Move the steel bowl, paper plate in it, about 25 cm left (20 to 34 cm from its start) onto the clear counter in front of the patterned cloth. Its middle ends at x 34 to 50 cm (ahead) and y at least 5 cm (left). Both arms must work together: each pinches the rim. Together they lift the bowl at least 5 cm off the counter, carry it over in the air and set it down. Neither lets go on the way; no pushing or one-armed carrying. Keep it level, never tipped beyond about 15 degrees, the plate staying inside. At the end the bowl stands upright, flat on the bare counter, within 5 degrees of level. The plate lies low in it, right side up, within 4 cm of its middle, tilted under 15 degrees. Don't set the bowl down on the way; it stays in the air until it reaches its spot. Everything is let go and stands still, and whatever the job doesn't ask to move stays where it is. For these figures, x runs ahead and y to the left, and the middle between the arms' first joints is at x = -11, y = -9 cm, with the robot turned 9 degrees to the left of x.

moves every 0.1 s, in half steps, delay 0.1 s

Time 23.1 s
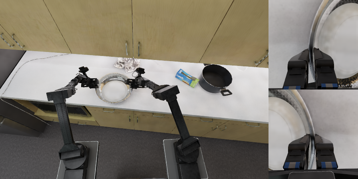C560 R495758409465589529592538495007 L427757407532591526594466501007

R490514498502494498493 L496528502
R492516500502494498493 L496530502
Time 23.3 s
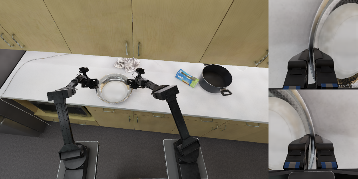C560 R495759409465589529592538495007 L427758407532591526594466501007

R492516500502494498493 L496532500
R492512498502494498493 L496526500
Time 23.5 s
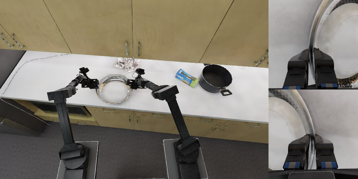C560 R495760409465589529592538495007 L427759407532591526594466501007

R490506500502494498493 L496522500
R490502500502494498493 L494518500
